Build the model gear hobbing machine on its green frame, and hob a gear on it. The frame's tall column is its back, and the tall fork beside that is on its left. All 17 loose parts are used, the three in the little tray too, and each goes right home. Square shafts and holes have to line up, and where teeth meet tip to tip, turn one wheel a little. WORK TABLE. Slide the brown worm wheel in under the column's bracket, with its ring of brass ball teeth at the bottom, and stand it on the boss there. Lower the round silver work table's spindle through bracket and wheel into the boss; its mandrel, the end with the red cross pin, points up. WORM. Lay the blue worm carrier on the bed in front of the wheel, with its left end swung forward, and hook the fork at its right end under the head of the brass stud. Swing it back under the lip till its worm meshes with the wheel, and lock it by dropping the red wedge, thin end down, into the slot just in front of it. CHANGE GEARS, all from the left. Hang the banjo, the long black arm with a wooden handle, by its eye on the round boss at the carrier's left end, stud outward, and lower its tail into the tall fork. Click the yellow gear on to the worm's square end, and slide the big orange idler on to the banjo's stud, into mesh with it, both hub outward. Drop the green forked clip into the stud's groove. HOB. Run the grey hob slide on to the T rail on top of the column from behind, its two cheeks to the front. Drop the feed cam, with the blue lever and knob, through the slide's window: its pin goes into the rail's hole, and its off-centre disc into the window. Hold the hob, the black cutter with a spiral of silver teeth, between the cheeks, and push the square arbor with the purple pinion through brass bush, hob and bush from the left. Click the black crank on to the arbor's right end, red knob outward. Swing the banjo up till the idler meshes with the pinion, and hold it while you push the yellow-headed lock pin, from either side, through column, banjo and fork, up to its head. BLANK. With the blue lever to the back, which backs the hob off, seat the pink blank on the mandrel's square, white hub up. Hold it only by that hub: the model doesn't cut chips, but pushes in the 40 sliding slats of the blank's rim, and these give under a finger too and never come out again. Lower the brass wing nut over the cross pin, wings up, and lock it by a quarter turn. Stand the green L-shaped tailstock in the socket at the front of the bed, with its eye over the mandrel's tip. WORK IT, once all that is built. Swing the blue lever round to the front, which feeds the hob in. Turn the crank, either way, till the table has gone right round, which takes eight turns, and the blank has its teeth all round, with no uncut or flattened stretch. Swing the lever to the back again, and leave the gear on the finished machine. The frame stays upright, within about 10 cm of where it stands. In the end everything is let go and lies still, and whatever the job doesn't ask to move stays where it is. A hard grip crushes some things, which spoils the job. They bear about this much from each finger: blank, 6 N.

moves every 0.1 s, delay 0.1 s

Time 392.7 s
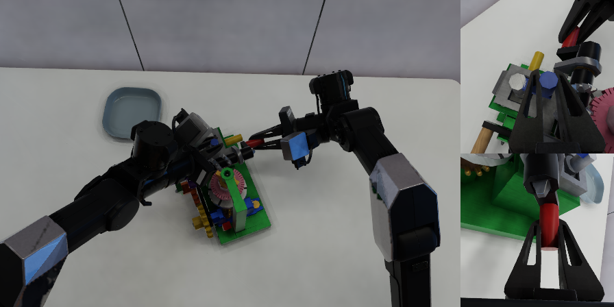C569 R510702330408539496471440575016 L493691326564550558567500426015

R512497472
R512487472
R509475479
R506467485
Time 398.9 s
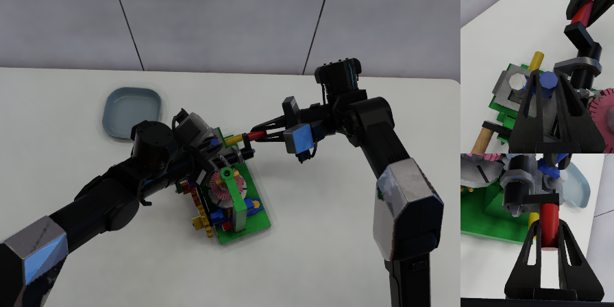C569 R509692331408540498472439574016 L493691326564550558567500426015

R503536493
R508525480497501499490
R511512475
R512499472
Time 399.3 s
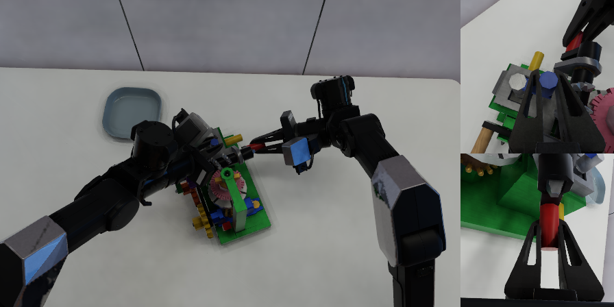C569 R510703327408539497472440575016 L493691326564550558567500426015

R512488472
R509477479
R506469486
R501468499
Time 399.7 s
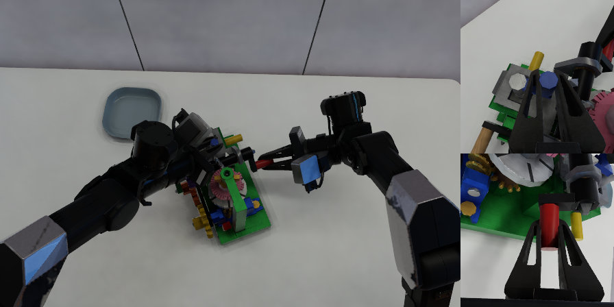C569 R514700319408540497472442576016 L493691326564550558567500426015

R497467508
R493477519
R490489525
R488502529
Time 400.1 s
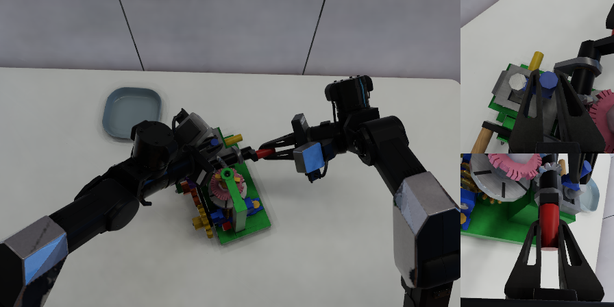C569 R513689322409541498472441576016 L493691326564550558567500426015

R488513530
R491525523
R494534517
R499536504
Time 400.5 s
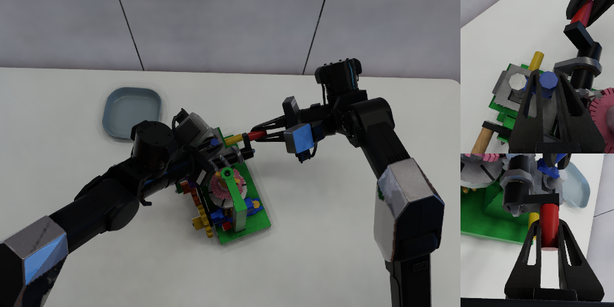C569 R509692331408540498472439574016 L493691326564550558567500426015

R503535493
R508526481
R510513474
R511499473
